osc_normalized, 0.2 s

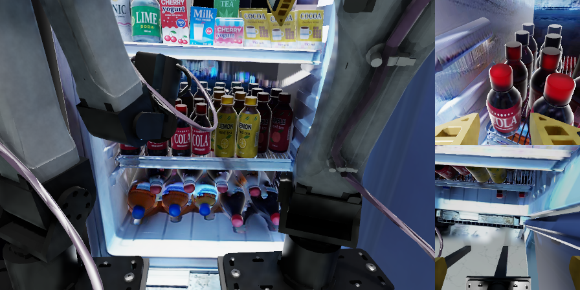R 187 -188 303, 47 3 -88, 2 -100 -2, 93. L 325 104 113, 92 34 -18, 34 -94 -4, 36. Camera -247 -2 280, 92 -11 -38, -10 -99 5

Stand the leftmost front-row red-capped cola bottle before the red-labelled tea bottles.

[0.000, 0.000, 0.000, 0.000, 0.000, 0.000, -1.00, 0.019, 0.004, -0.010, 0.008, -0.001, -0.004, 0.24]
